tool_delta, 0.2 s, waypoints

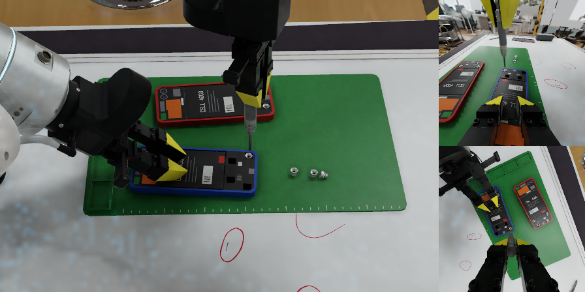R 38 716 751, 0 100 0, 40 0 92, 14. L -53 804 728, 74 67 8, 11 0 -99, 24. Camera 846, 0 73 68, 100 0 0

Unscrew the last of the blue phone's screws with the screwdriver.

R498499498499499529486 L500500500500500499500
